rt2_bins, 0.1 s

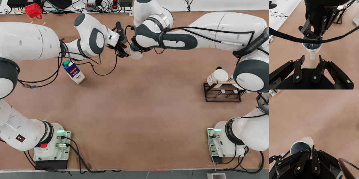R 458 -22 226, 0 -1 -100, -56 -83 1, 7. L 467 70 209, 11 -53 -84, -97 -23 1, 60. Camera -102 18 1036, 36 0 -93, -1 -100 -1

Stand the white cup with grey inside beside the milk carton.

0 128 128 128 128 128 128 255 128 128 128 128 129 129 198
